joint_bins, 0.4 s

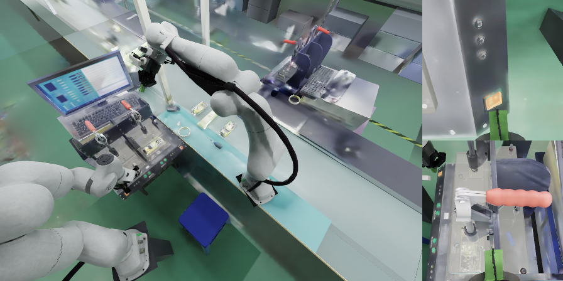R joints 26 28 -11 -71 52 94 -99, 605 19 402, -23 70 -68, 94 33 3, 0. L joints -41 -8 31 -171 35 157 29, 280 328 29, -3 15 -99, -95 -32 -2, 0. Camera -204 11 1035, 47 -24 -85, -45 -89 0

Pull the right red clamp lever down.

130 154 132 155 129 132 134 1 128 129 128 128 127 128 130 0
